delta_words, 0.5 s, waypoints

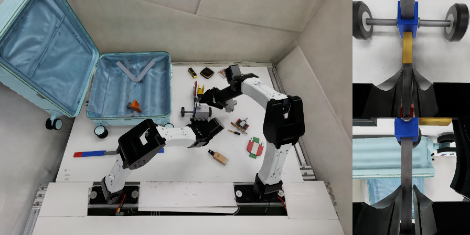R 113 722 514, -70 71 4, -3 3 -100, 16. L 98 823 439, -1 54 84, 100 1 0, 14. Camera 850, -1 86 51, 100 1 0

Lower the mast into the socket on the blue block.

R down 15 away 1 tipnear 1 tipright 1 close 16 L left 2 near 3 cw 2 tipright 1 close 14
